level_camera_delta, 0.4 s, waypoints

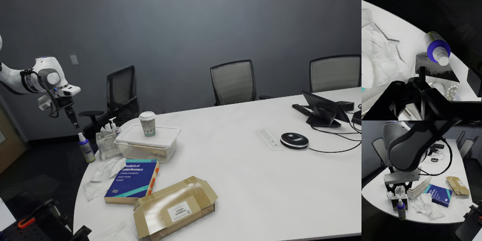R -600 398 844, 0 100 3, -60 -2 80, 60. Camera 644, -5 46 89, 99 11 0

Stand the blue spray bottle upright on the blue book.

R492535506497500500501
